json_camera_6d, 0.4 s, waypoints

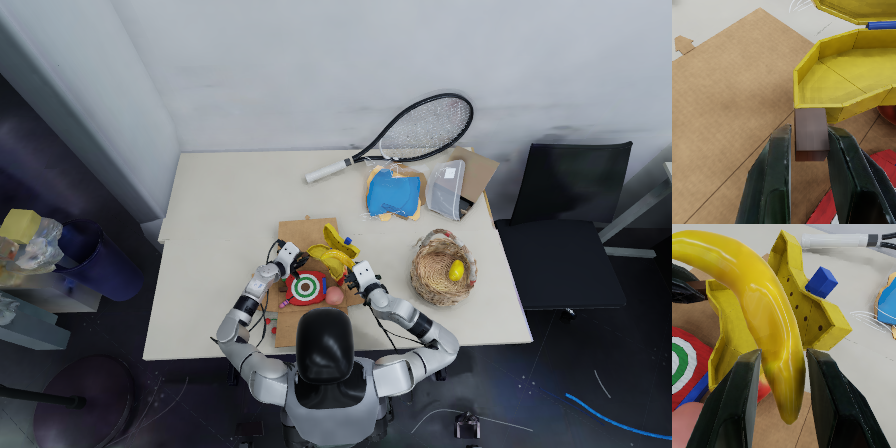R 49 129 1109, -44 -53 73, 86 -47 17, 23. L -100 103 1205, 63 -30 72, 70 61 -36, 16. Camera 1174, -1 -50 -86
{"right": {"position": [0.049, 0.129, 1.109], "rotation": [-0.251, -0.706, -0.662, 0.864, -0.472, 0.175], "gripper": 0.023}, "left": {"position": [-0.100, 0.103, 1.205], "rotation": [0.331, -0.728, -0.600, 0.705, 0.614, -0.356], "gripper": 0.016}}

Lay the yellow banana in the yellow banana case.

{"right": {"position": [0.014, 0.119, 1.124], "rotation": [-0.297, -0.807, -0.511, 0.896, -0.420, 0.142], "gripper": 0.004}, "left": {"position": [-0.101, 0.104, 1.206], "rotation": [0.338, -0.734, -0.589, 0.709, 0.610, -0.353], "gripper": 0.000}}
